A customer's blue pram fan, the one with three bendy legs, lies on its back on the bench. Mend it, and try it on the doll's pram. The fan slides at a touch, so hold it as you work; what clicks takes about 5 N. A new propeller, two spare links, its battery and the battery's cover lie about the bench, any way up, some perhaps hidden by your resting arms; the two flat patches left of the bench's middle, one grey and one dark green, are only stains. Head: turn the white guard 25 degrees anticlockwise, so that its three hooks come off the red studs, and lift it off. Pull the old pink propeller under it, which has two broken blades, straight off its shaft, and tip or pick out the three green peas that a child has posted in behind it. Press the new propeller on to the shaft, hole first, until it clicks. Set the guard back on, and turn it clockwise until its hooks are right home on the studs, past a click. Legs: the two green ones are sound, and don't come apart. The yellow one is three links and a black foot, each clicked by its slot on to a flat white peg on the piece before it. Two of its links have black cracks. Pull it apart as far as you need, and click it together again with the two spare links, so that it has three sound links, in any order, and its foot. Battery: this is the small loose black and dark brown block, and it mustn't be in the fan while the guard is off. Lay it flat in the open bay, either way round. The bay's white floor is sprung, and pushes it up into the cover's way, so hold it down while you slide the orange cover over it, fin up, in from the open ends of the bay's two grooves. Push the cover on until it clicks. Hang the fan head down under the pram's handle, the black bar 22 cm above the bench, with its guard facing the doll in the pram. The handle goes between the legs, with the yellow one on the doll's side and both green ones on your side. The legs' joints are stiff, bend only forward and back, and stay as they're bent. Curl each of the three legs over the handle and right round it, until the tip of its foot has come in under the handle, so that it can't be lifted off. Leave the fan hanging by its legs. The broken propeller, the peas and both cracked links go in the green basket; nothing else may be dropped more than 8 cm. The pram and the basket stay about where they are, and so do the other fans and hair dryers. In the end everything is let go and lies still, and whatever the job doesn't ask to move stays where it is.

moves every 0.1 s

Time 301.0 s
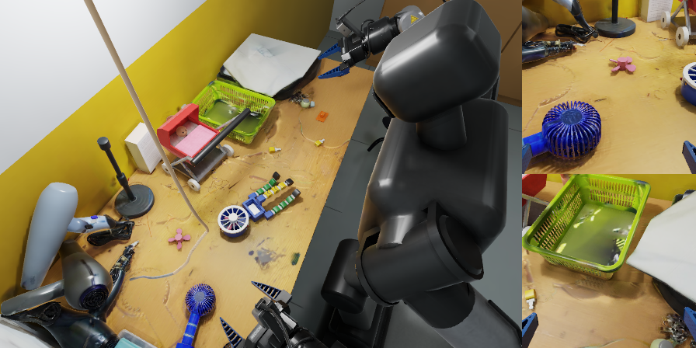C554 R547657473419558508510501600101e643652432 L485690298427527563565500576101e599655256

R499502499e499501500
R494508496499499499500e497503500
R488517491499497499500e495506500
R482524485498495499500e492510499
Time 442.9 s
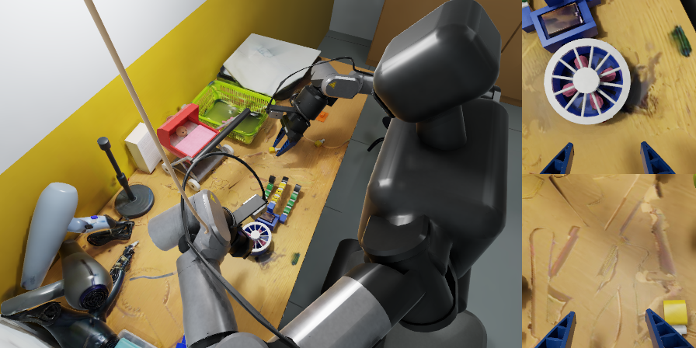C554 R514705427447581475488522597049e614654445 L488689333531591528567500426045e493620256

R558520588504530490500e551485496
R563515582505528490500e547481495
R563509575506525491500e542478495
R562504567507522492500e536477494
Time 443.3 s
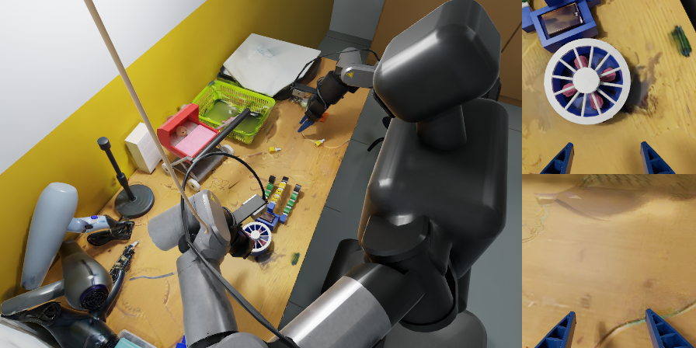C554 R538710460453588501528513595049e632647443 L488689333531591528567500426045e493620256

R557499558507519492500e530478494
R550496547507516493500e523479496
R540495537506512495500e518482496
R530496525504508496500e513486497
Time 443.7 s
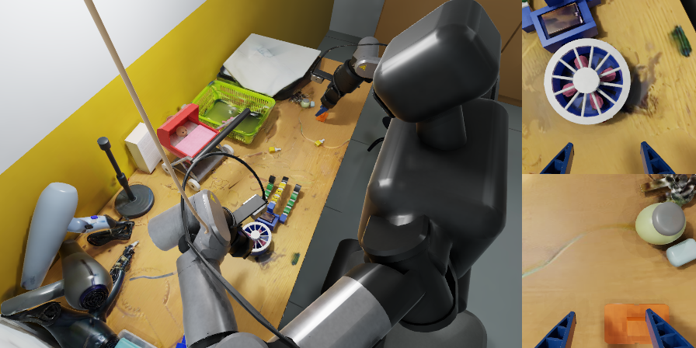C554 R556708477462591518547502588049e641639441 L488689333531591528567500426045e493620256

R518497515502505498500e507491499
R508499508e503496499
R503500503
R502500502
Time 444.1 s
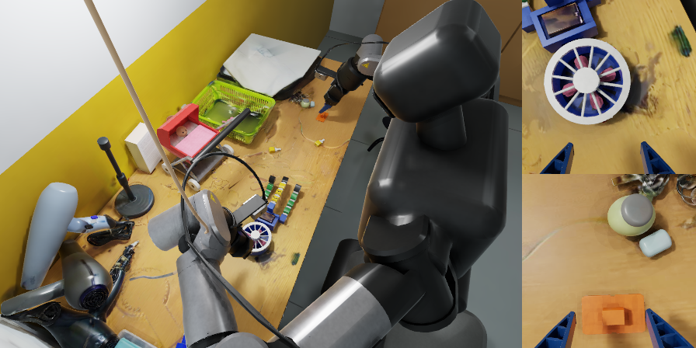C554 R559707480464591520550501587049e643637441 L488689333531591528567500426045e493620256

R502501502
R501501502
R501501502
R501500502
R501500501
hold
R501500502
R501500502
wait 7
R501504500500500500487 L500500500500500500460
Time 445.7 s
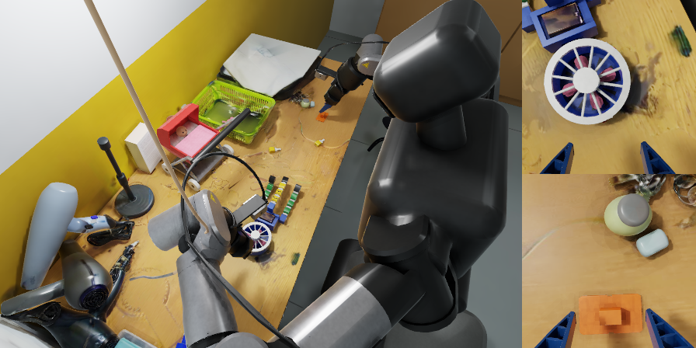C554 R559707480464591520550501587046e642637441 L488689333531591528567500426038e493620256

R501507499500500500487 L500500500500500500460
R501509498500500499493 L500500500500500500470
R501508499 L500500500500500500489e500491500
R500507499 Le500489500
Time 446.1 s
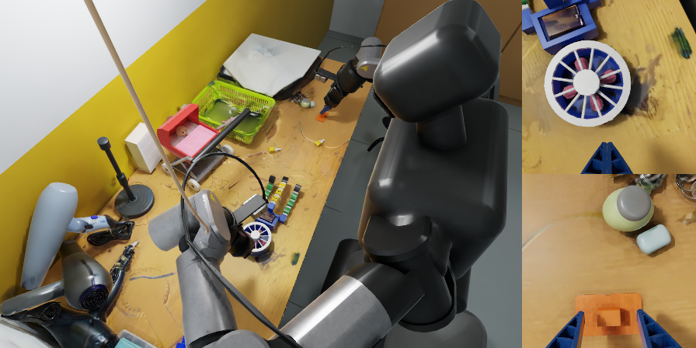C554 R559710480465591521550500587037e642638441 L488689333531591528567500426000e493618257

R500507499
R500506499
R500505499
R499505499
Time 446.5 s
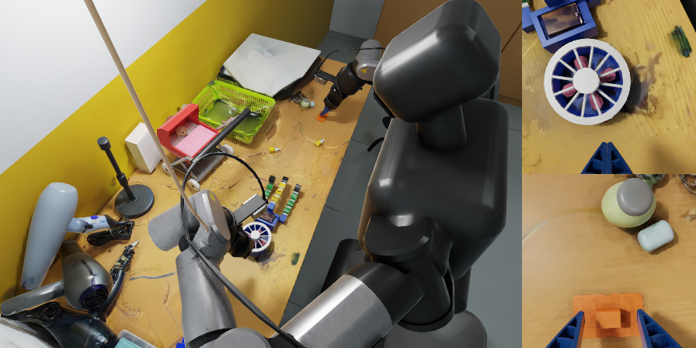C554 R560712480465591520550500587037e642639440 L488689333531591528567500426000e493617257

R499505499
R500505499 Le500491500
R500505499 Le500490500
R500505499
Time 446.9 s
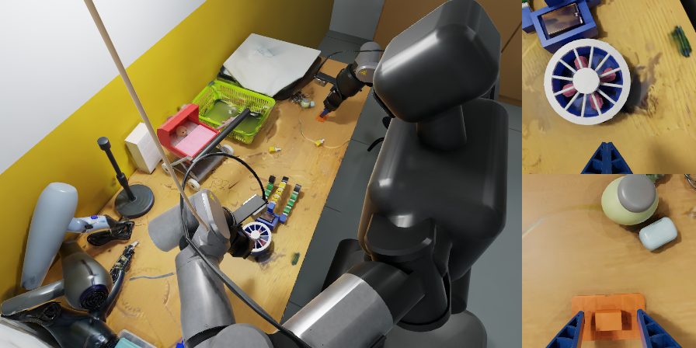C554 R560714480465591520550500587037e642640440 L488689333531591528567500426000e493615257

R500504499
R500504499
R500505499
R500505499
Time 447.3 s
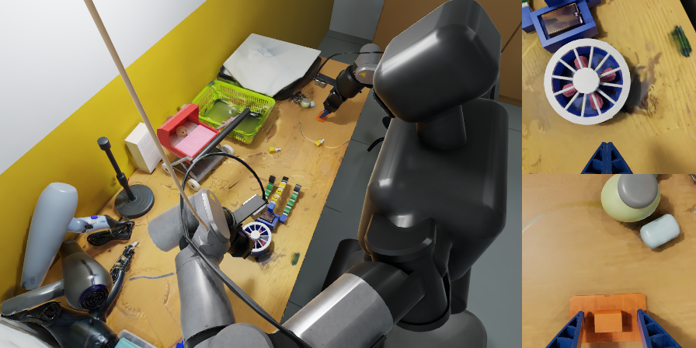C554 R560715480465591520550500587037e642641440 L488689333531591528567500426000e493614257

R500504499
R499503499500499501464
R499502499500499501464 Le500494500
R501502499499501500479 Le500494500
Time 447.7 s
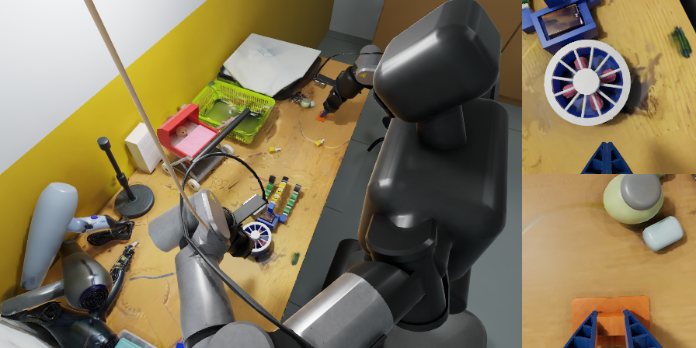C554 R559716480464591520549500587017e642641439 L488689333531591528567500426000e493614257

R501502499499501500483
R501502499500500500483
R501502499500500500483
R501502498
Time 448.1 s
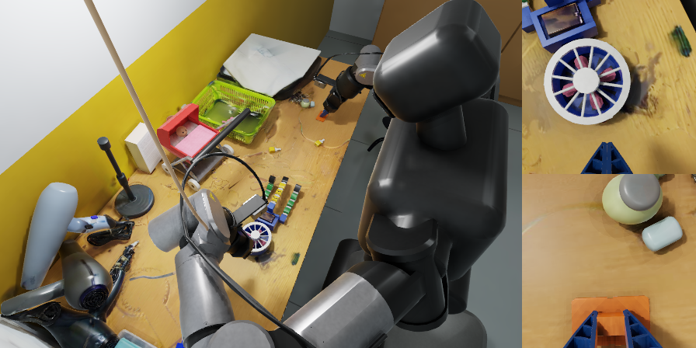C554 R559716480464591521549500587017e642640439 L488689333531591528567500426000e493613257

R501501498
R501502498
R501502498
R501501498
R501501498
R501502498
R501502498
R501502498
R501502498
R501502498
R501480498
R501458498
R497467500
R498490500
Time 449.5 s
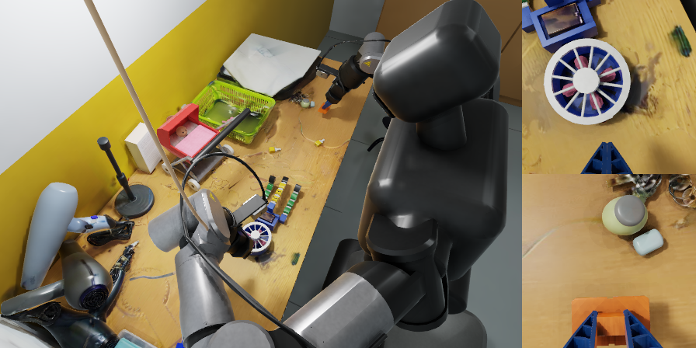C554 R560706480464591521550500587018e643636440 L488689333531591528567500426000e493613257

R500500498
R499500498
R499500498
R499499498
R499499498
R498499498
R498499498
R498499498
R498499498
R498499498
hold
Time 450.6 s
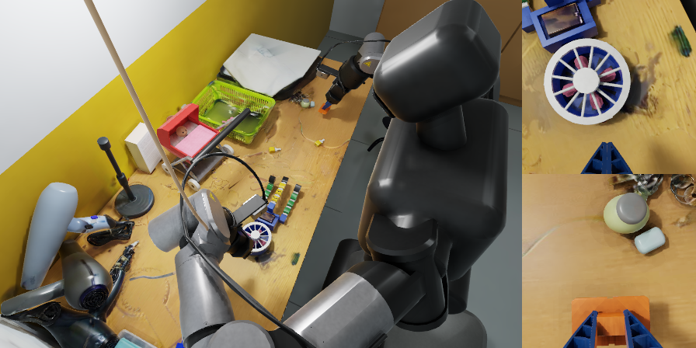C554 R560706480464591520550500587018e643636441 L488689333531591528567500426000e493613257

hold
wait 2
R498501499e498500501
R492502494499498501490e496503502
R482503486497496503490e493507503
